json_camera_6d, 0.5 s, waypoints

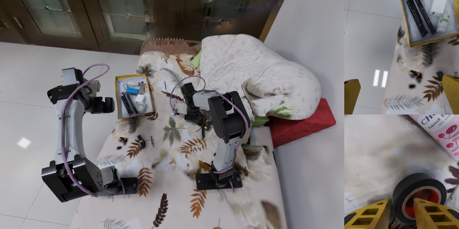R 104 10 1002, 2 32 95, 20 -93 31, 27. L -311 -28 769, -2 11 99, 100 -7 2, 94. Camera 868, 0 -54 -84
{"right": {"position": [0.104, 0.010, 1.002], "rotation": [-0.980, -0.178, 0.086, 0.196, -0.930, 0.311], "gripper": 0.027}, "left": {"position": [-0.311, -0.028, 0.769], "rotation": [-0.070, -0.992, 0.105, 0.997, -0.068, 0.025], "gripper": 0.094}}

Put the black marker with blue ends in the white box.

{"right": {"position": [0.111, -0.002, 0.964], "rotation": [-0.919, -0.380, 0.109, 0.395, -0.866, 0.307], "gripper": 0.027}, "left": {"position": [-0.311, -0.028, 0.769], "rotation": [-0.069, -0.992, 0.105, 0.997, -0.066, 0.025], "gripper": 0.094}}
